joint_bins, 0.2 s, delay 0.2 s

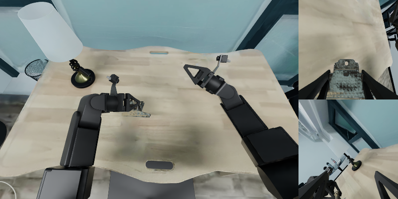R joints -15 22 19 -70 -82 46 26, 583 -127 231, 54 82 17, 65 -28 -71, 82. L joints -1 -5 -2 99 48 -10 -74, 475 88 133, 33 -71 -62, -29 -70 65, 53. Torso joints 20. Base. Camera 219 24 625, 48 0 -87, 0 -100 1

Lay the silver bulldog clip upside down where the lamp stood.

133 131 135 117 96 93 146 217 138 142 138 107 158 132 127 29 128 128 128 128
